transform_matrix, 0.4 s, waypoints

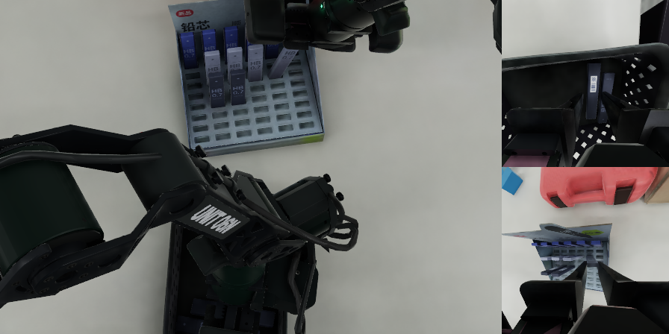R 470 -91 123, 31 30 -90, 12 -95 -27, 17. L 160 -5 26, -13 3 -99, -98 17 14, 27. Camera -13 -13 838, 40 -2 -92, -2 -100 1
right matrix: 0.942 0.123 0.312 0.470 0.025 -0.954 0.300 -0.091 0.334 -0.275 -0.902 0.123; gripper: 0.017
left matrix: -0.171 -0.976 -0.133 0.160 -0.985 0.169 0.026 -0.005 -0.003 0.135 -0.991 0.026; gripper: 0.027

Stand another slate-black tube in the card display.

right matrix: 0.944 0.122 0.306 0.469 0.047 -0.969 0.243 -0.089 0.326 -0.215 -0.921 0.119; gripper: 0.000
left matrix: -0.171 -0.979 -0.114 0.161 -0.985 0.169 0.023 -0.005 -0.003 0.116 -0.993 0.019; gripper: 0.026
